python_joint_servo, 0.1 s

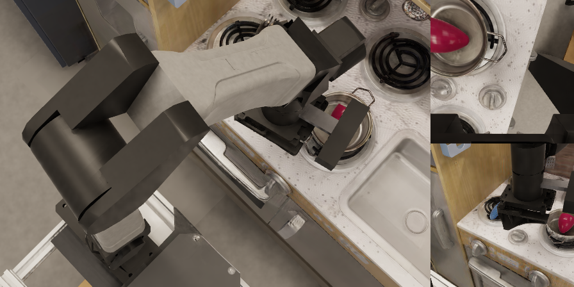R joints -9 98 58 -48 1 69, 274 -4 79, 2 -2 -100, -98 -21 -2, 36. Camera 61 -137 824, 18 17 -97, 70 -71 0
arm.servo_j([-0.158, 1.709, 1.006, -0.845, 0.014, 1.205])
arm.gripper.move(0.036)

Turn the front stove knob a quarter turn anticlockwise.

arm.servo_j([-0.175, 1.735, 1.026, -0.849, 0.004, 1.230])
